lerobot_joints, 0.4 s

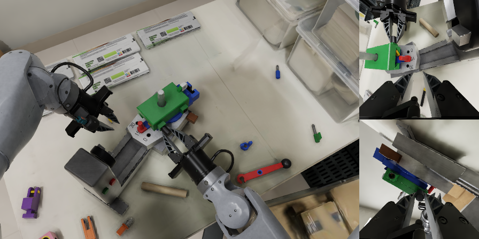R joints -118 -97 88 -104 140 20 -3, 418 -101 107, 97 24 0, -20 83 -52, 17. L joints 5 -77 22 -42 -15 -57 -55, 503 13 112, -19 -46 -87, -24 88 -41, 20. Camera 117 23 809, 41 -21 -89, -47 -89 0
{"right_j1.pos": -118.4, "right_j2.pos": -97.4, "right_j3.pos": 87.9, "right_j4.pos": -103.6, "right_j5.pos": 139.9, "right_j6.pos": 19.9, "right_j7.pos": -3.4, "right_grip.pos": 21, "left_j1.pos": 5.0, "left_j2.pos": -77.1, "left_j3.pos": 21.9, "left_j4.pos": -42.1, "left_j5.pos": -15.2, "left_j6.pos": -56.8, "left_j7.pos": -54.7, "left_grip.pos": 24}

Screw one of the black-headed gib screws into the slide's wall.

{"right_j1.pos": -118.5, "right_j2.pos": -97.4, "right_j3.pos": 88.0, "right_j4.pos": -103.7, "right_j5.pos": 140.1, "right_j6.pos": 19.7, "right_j7.pos": -3.8, "right_grip.pos": 35, "left_j1.pos": 5.0, "left_j2.pos": -77.1, "left_j3.pos": 21.9, "left_j4.pos": -42.1, "left_j5.pos": -15.2, "left_j6.pos": -56.8, "left_j7.pos": -54.7, "left_grip.pos": 25}
